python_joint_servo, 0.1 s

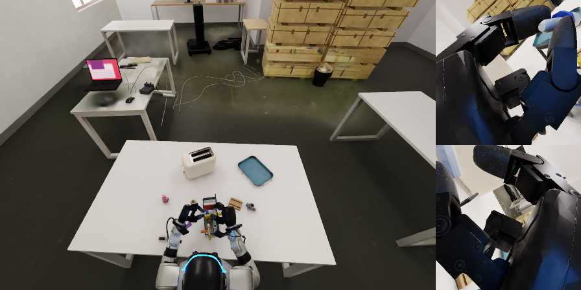R joints 0 -21 22 -34 -25 16 -5, 282 -10 186, 36 84 -41, 69 6 73, 25, tips 5 68 131, 3 102 126, -40 44 61. L joints 2 14 -7 -16 -1 -14 -9, 272 36 190, 3 -100 -7, -75 2 -66, 8, tips -1 -80 128, 0 -91 130, -41 -42 56. Camera -64 -54 1088, 67 3 -74, 4 -100 0
right.servo_j([0.002, -0.374, 0.382, -0.587, -0.433, 0.272, -0.082])
right.gripper.move(0.025)
right.move_thumb(0.005, 0.068, 0.131)
right.move_index(0.003, 0.102, 0.126)
right.move_middle(-0.040, 0.044, 0.061)
left.servo_j([0.043, 0.243, -0.125, -0.280, -0.021, -0.239, -0.150])
left.gripper.move(0.008)
left.move_thumb(-0.001, -0.080, 0.128)
left.move_index(0.000, -0.091, 0.130)
left.move_middle(-0.041, -0.042, 0.056)

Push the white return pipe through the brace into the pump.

right.servo_j([-0.008, -0.408, 0.213, -0.566, -0.163, 0.223, 0.057])
right.gripper.move(0.032)
right.move_thumb(0.005, 0.069, 0.131)
right.move_index(0.003, 0.101, 0.126)
left.servo_j([0.027, 0.229, -0.130, -0.262, -0.059, -0.236, -0.160])
left.gripper.move(0.000)
